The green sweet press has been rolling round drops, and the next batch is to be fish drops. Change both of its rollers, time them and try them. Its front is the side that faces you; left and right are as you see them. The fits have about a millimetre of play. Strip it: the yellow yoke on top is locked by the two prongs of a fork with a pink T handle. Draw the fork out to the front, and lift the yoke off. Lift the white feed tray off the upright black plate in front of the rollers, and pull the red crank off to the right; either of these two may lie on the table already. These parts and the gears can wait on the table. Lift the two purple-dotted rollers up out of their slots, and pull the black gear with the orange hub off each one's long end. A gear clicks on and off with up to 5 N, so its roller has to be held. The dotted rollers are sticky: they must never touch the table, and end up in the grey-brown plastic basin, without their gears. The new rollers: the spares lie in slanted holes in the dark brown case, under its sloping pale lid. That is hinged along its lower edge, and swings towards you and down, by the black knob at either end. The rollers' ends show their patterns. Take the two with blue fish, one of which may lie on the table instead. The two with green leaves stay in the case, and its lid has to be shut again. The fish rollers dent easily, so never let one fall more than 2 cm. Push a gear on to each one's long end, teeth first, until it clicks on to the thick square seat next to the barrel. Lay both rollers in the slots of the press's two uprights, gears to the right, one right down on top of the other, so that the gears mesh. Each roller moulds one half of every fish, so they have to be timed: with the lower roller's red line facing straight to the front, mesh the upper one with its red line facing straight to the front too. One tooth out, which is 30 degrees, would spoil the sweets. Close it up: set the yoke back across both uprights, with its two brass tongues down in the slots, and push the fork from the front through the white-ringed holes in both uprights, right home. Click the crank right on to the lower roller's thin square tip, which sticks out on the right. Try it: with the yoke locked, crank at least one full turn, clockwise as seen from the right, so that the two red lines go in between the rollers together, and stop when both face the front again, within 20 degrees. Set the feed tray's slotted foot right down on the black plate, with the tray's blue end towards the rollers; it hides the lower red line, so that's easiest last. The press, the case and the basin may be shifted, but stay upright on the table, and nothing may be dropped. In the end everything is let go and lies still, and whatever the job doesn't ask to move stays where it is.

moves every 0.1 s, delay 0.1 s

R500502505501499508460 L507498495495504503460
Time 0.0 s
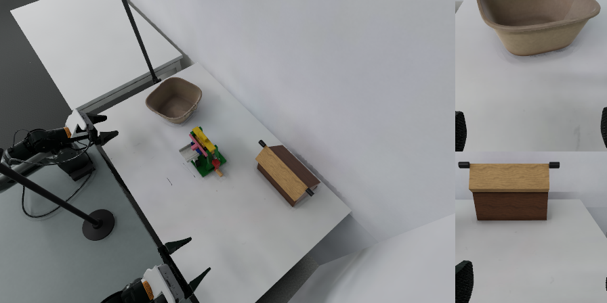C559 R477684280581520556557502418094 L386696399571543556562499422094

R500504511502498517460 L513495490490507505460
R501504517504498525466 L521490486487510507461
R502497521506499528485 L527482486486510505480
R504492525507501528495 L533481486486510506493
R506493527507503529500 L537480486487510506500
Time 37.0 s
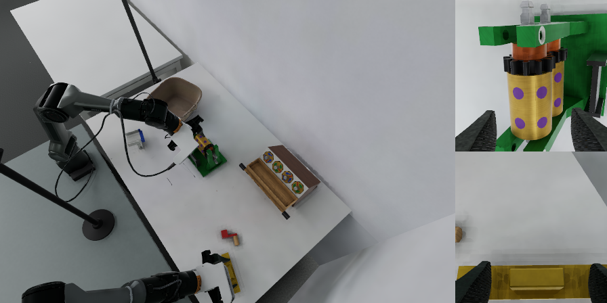C559 R497711270569570519527500404070 L471687375539590522428544447054

R480484495502498502500
R480485494501499503500
R487490496
R494494498
R500496499
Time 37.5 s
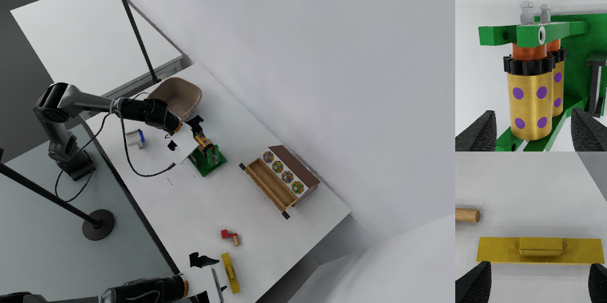C559 R490706268567571522530502405070 L471687375539590522428544447054

R502496500
R502496500
R502496501
R501497501
R500498501
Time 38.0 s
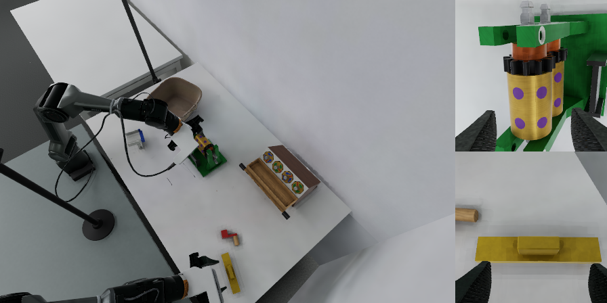C559 R490705268567571521528502404070 L471687375539590522428544447054

hold
hold
hold
hold
hold
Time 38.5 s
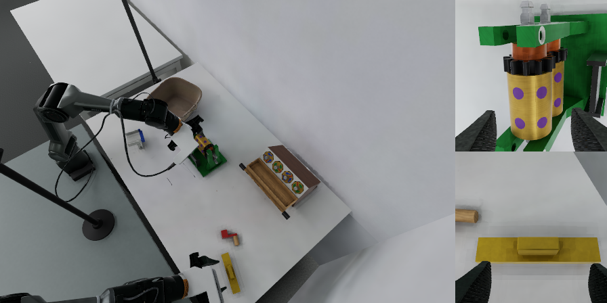C559 R490705268567571521528502404070 L471687375539590522428544447054

L504509503
L509518506
L512525508500499501500
L513527509
L513525512
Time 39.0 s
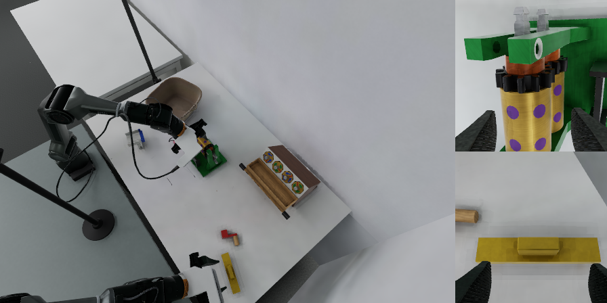C559 R490705268567571521528502404070 L473695375537590522426543448054

L513522512
L510512509
L505504506
L502497504
L501495504
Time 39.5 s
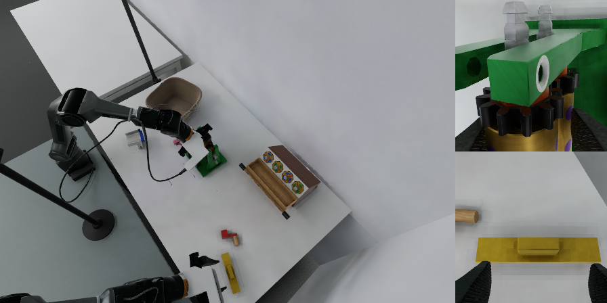C559 R490705268567571521528502404070 L476702377537590522426543448054

R499497505497493496491 L501495504
R498494511493486492491 L502495504
R496490519488476485494 L501495503
R495488524485471481500 L501495502
R493486527483467477500 L501496501500500499476
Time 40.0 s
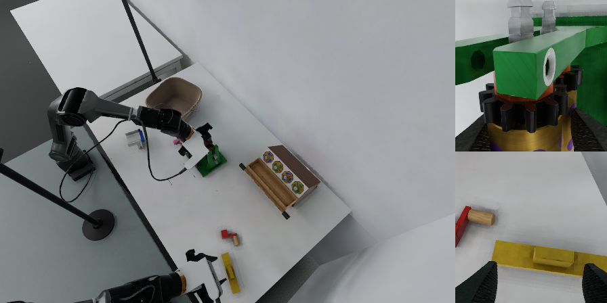C559 R489701274570565530548489413061 L476702378537590522427543447054

R492485528482467476500 L501496500500500499476
R491484529483467474500 L500497499500500499487
R490482530483467473500 L499500498500500501490
R489480532484467471500 L500486499502500496490
R488479533485468471500 L500472500505500492490
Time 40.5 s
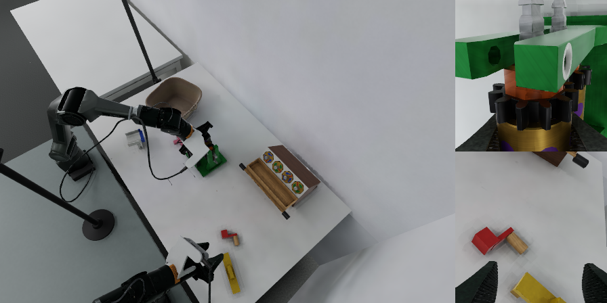C559 R486694286571550550571450450061 L477701379538590523428544447040

R486477534486468470500 L501461500508500488490
R484476535487468469500 L502454500510500486490
R482474536488469468500 L502457499509500487490
R481472538490469467500 L502461499508500488490
R480470539491469467500 L499468495503501491490
